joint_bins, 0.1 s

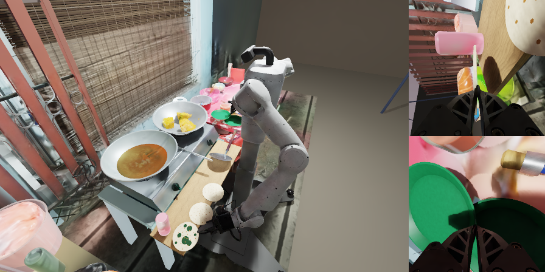R joints 31 22 -68 -97 147 21 -31, 249 -451 246, 32 17 -93, -88 -32 -36, 3. L joints 147 -73 -112 -73 43 -8 44, 65 578 257, 77 59 -24, -19 -15 -97, 4. Camera -119 907 1103, 33 -71 -62, -91 -42 0

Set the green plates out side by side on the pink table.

134 123 121 131 131 128 129 0 128 128 128 128 128 128 128 0
